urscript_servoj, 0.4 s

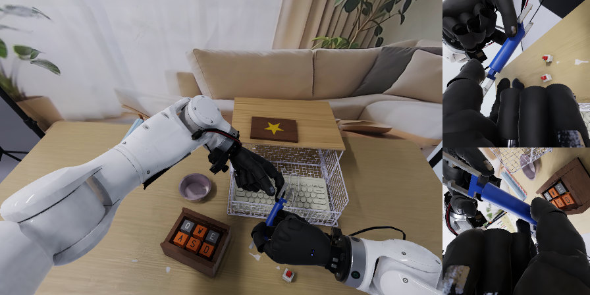R joints -110 -21 73 -121 -101 -6 -38, 332 -117 220, 42 45 -79, -20 -80 -56, 16, tips 6 -131 205, 13 -150 194, -20 -127 106, -7 -125 94, 13 -116 90. L joints 24 -88 -23 -41 -23 5 -71, 398 -134 251, -88 -47 3, 23 -50 -84, 36, tips -22 131 208, -3 173 204, -19 130 106, -5 129 94, 12 123 88. Camera 93 -24 719, 70 1 -72, 1 -100 -1
servoj([-1.9226, -0.3739, 1.2805, -2.1141, -1.7677, -0.0963, -0.6706]) # right
rq_move(213) # right
set_thumb([0.006, -0.131, 0.205]) # right
set_index([0.013, -0.150, 0.194]) # right
set_middle([-0.020, -0.127, 0.106]) # right
set_ring([-0.007, -0.125, 0.094]) # right
set_little([0.013, -0.116, 0.090]) # right
servoj([0.4248, -1.5435, -0.3943, -0.7163, -0.3948, 0.0906, -1.2476]) # left
rq_move(155) # left
set_thumb([-0.022, 0.131, 0.208]) # left
set_index([-0.003, 0.173, 0.204]) # left
set_middle([-0.019, 0.130, 0.106]) # left
set_ring([-0.005, 0.129, 0.094]) # left
set_little([0.012, 0.123, 0.088]) # left

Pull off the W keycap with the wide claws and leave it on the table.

rq_move(255) # right
servoj([0.4669, -1.5164, -0.3884, -0.8014, -0.3927, 0.1224, -1.2129]) # left
rq_move(156) # left
